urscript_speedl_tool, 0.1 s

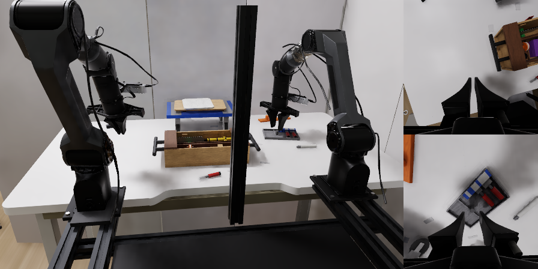R 290 435 1072, 0 100 0, 65 0 -76, 30. L -239 345 822, 5 94 34, 99 0 -14, 7. Camera 475, 0 40 92, 100 0 0

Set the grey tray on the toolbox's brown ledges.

speedl(in_tool([0.001, 0.003, 0.030, 0.00, 0.00, 0.00]), a=5) # right
rq_move(176) # right
speedl(in_tool([0.000, 0.000, 0.000, 0.00, 0.00, 0.00]), a=5) # left
rq_move(240) # left
